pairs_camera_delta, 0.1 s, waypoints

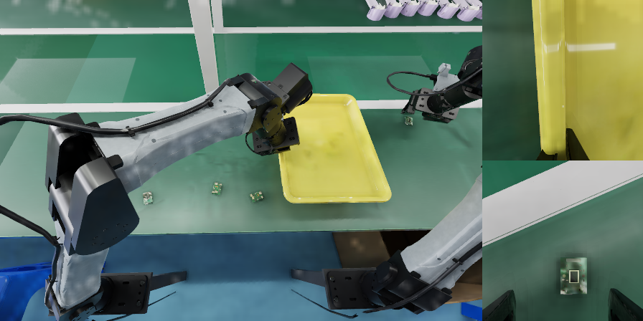R 548 -148 640, 14 8 99, 93 33 -16, 63. L 108 -33 535, 39 27 88, 92 -20 -35, 6. Camera 552, 1 -45 -89

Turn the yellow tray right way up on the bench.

R: position x=+0 y=+0 z=+0 rotation rx=-0.1 ry=+0.0 rz=-0.3 grip=-1 | L: position x=-2 y=+19 z=+22 rotation rx=+0.3 ry=+2.4 rz=-0.3 grip=-6
